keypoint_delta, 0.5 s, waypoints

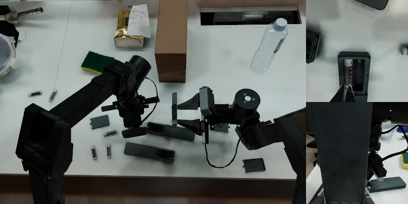R 23 739 313, -100 1 4, 4 2 100, 38. L -108 824 353, 0 100 -1, -99 0 -14, 0. Camera 864, -5 90 43, 100 6 0

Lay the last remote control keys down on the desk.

R500500500500500511500500489 L451464484639472439682404543
